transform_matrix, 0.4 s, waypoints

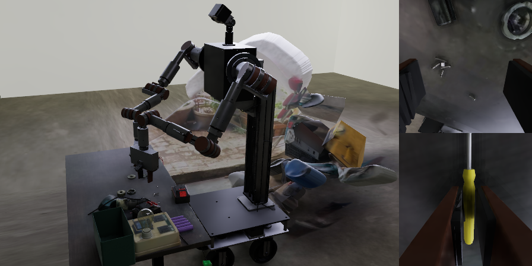R 586 -17 22, 1 0 -100, -25 -97 -1, 9. L 616 286 91, 0 0 -100, 51 -86 0, 56. Base. Camera 900 1812 873, -32 -88 -34, -94 34 0
right matrix: 0.968 -0.251 0.005 0.586 -0.251 -0.968 0.004 -0.017 0.004 -0.005 -1.000 0.022; gripper: 0.009
left matrix: 0.862 0.507 0.004 0.616 0.507 -0.862 0.001 0.286 0.004 0.001 -1.000 0.091; gripper: 0.056
base: 0.000 0.000 0.000

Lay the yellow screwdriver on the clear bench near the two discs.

right matrix: 0.968 -0.249 0.001 0.586 -0.249 -0.968 0.001 -0.017 0.001 -0.001 -1.000 0.018; gripper: 0.030
left matrix: 0.861 0.509 0.004 0.616 0.509 -0.861 0.002 0.286 0.004 0.000 -1.000 0.091; gripper: 0.055
